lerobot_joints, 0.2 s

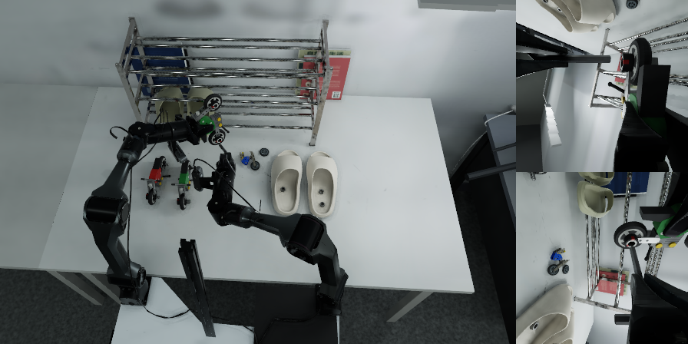R joints 66 104 -77 -84 59 17, 349 29 250, 97 3 -25, 25 3 97, 8. L joints -4 98 -83 -73 53 -104, 436 95 289, 47 -81 -35, 80 56 -22, 23. Camera -349 -123 1351, 51 4 -86, 6 -100 -1
{"right_j1.pos": 65.6, "right_j2.pos": 104.4, "right_j3.pos": -76.9, "right_j4.pos": -84.2, "right_j5.pos": 59.2, "right_j6.pos": 17.1, "right_grip.pos": 8, "left_j1.pos": -3.8, "left_j2.pos": 98.2, "left_j3.pos": -82.5, "left_j4.pos": -73.2, "left_j5.pos": 53.4, "left_j6.pos": -104.4, "left_grip.pos": 23}

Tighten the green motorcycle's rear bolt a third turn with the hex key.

{"right_j1.pos": 65.5, "right_j2.pos": 104.9, "right_j3.pos": -77.1, "right_j4.pos": -84.3, "right_j5.pos": 60.8, "right_j6.pos": 17.1, "right_grip.pos": 0, "left_j1.pos": -3.8, "left_j2.pos": 98.2, "left_j3.pos": -82.5, "left_j4.pos": -73.2, "left_j5.pos": 53.4, "left_j6.pos": -104.4, "left_grip.pos": 0}
